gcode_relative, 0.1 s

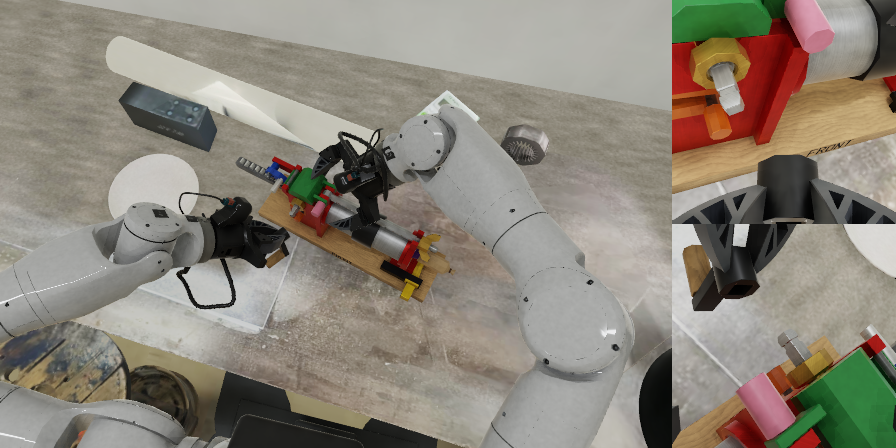R 474 69 188, -16 63 -76, 76 56 31, 89. L 392 152 146, 46 -56 -70, -58 -78 24, 24. Camera 105 -29 965, 38 9 -92, 23 -97 0

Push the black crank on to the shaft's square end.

T1 G91 G1 X0.0 Y0.0 Z0.0 A0.0 B0.0 C0.0 S89.5
T2 G91 G1 X9.2 Y-0.2 Z-1.7 A-0.8 B-0.1 C6.4 S0.0
